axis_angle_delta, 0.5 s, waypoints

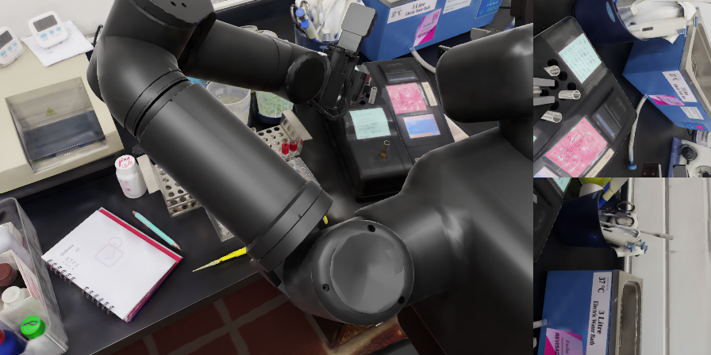R 461 -332 174, 93 24 -27, 25 -97 -1, 107. L 436 -86 151, 46 -65 -61, -82 -57 0, 10. Camera -143 362 714, 58 -25 -77, -39 -92 0

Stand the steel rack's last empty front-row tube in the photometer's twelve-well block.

left position: 0.0 0.0 -1.4; rotation: 0.72 0.59 -0.36 0.2; gripper: 0.0
